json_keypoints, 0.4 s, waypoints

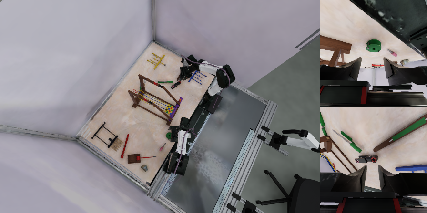R 292 -329 66, 45 25 -86, -51 -72 -48, 37. L 123 146 61, 18 12 -98, -55 84 0, 72. Camera 128 300 1298, 15 -24 -96, -84 -54 1
{"right": {"points": [237.5, -358.7, 168.4, 306.7, -308.8, 79.3, 277.5, -349.6, 52.0]}, "left": {"points": [101.3, 131.0, 178.5, 98.1, 184.2, 61.5, 148.7, 107.0, 61.4]}}

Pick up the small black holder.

{"right": {"points": [233.8, -374.1, 157.5, 299.0, -301.0, 82.3, 294.8, -351.5, 52.5]}, "left": {"points": [101.3, 131.0, 178.7, 98.3, 183.9, 61.6, 148.7, 107.2, 61.6]}}
